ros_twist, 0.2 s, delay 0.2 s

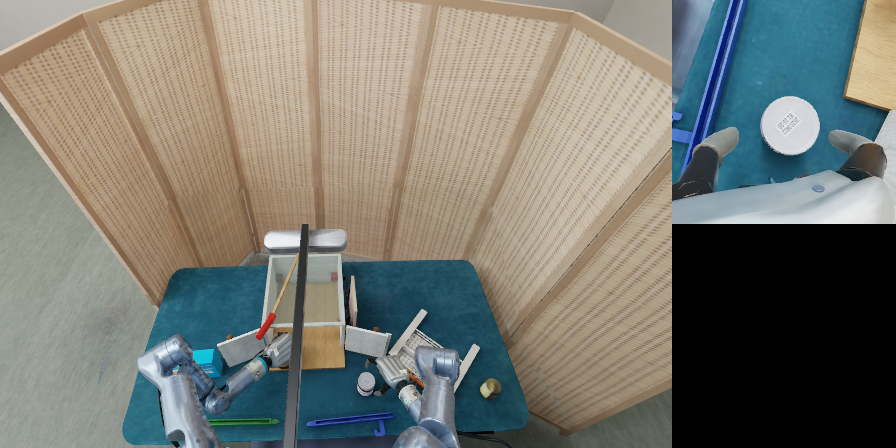R 291 -171 107, -4 46 -89, 95 30 11, 75, tips 7 85 132, 0 147 144, -13 85 74, -31 81 76, -47 82 64. L 388 146 120, 47 24 -85, 48 -88 2, 71, tips -13 78 130, -1 138 150, 13 71 73, 29 75 69, 47 77 66. Camera -111 -37 1283, 69 -1 -73, 0 -100 1

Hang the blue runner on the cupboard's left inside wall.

right_twist: {linear: {x: -0.108, y: -0.088, z: -0.034}, angular: {x: 0.20, y: 0.02, z: 0.04}}
right_gripper: {position: 0.038}
right_thumb: {thumb_x: -0.001, thumb_y: 0.035, thumb_z: -0.028}
right_index: {index_x: -0.003, index_y: -0.040, index_z: 0.001}
right_middle: {middle_x: 0.000, middle_y: 0.000, middle_z: 0.000}
right_ring: {ring_x: 0.000, ring_y: 0.000, ring_z: 0.000}
right_little: {little_x: 0.000, little_y: 0.000, little_z: 0.000}
left_twist: {linear: {x: 0.003, y: 0.008, z: 0.001}, angular: {x: 0.04, y: -0.03, z: 0.01}}
left_gripper: {position: 0.021}
left_thumb: {thumb_x: 0.000, thumb_y: 0.000, thumb_z: 0.000}
left_index: {index_x: 0.000, index_y: 0.000, index_z: 0.000}
left_middle: {middle_x: 0.000, middle_y: 0.000, middle_z: 0.000}
left_ring: {ring_x: 0.000, ring_y: 0.000, ring_z: 0.000}
left_little: {little_x: 0.000, little_y: 0.000, little_z: 0.000}
